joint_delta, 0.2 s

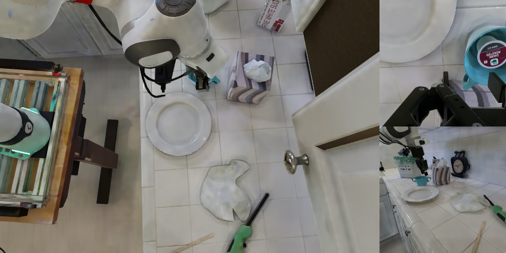R joints 26 11 -11 -121 -2 145 14, 603 168 101, 21 2 -98, -6 100 1, 57. Camera 574 -157 824, -1 23 -97, 100 6 0

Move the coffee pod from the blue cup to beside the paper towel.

R528497499490465511573501
